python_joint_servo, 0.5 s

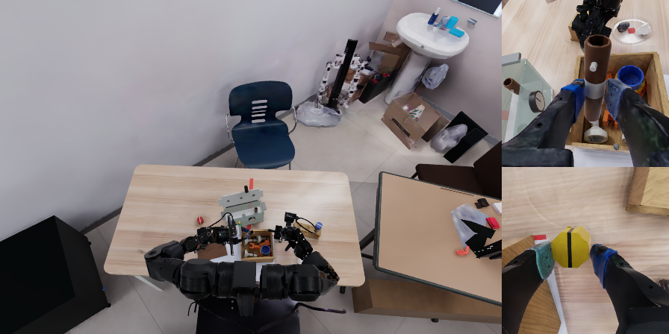R joints 15 33 -39 84 53 -34 -50, 291 -146 45, 32 9 -94, -13 -98 -14, 30. L joints -30 -52 70 95 -23 -25 -12, 244 14 165, 22 -89 -39, -97 -16 -18, 16. Camera -161 -4 1321, 54 1 -84, 4 -100 1
right.servo_j([0.262, 0.580, -0.672, 1.468, 0.925, -0.586, -0.879])
right.gripper.move(0.030)
left.servo_j([-0.530, -0.907, 1.222, 1.660, -0.393, -0.429, -0.218])
left.gripper.move(0.016)

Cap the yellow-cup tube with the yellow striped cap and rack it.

right.servo_j([0.276, 0.883, -0.651, 1.984, 0.929, -0.319, -1.091])
right.gripper.move(0.000)
left.gripper.move(0.000)
